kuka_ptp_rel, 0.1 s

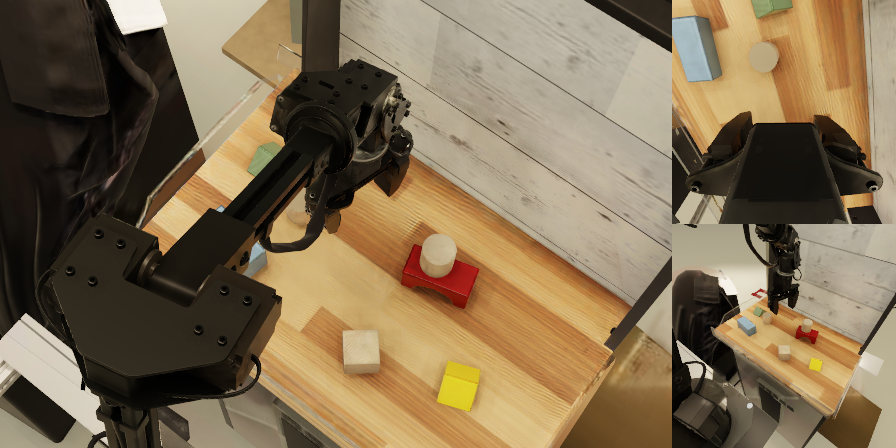R joints 13 13 16 3 62 -65, 312 67 84, -3 0 -100, 97 -26 -3, 55. Camera 11 -147 849, 32 25 -91, 62 -79 0

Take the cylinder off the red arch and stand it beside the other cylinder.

PTP_REL {A1 -2.93, A2 -0.01, A3 -0.06, A4 0.17, A5 0.12, A6 -1.98}
GRIP(55.6)
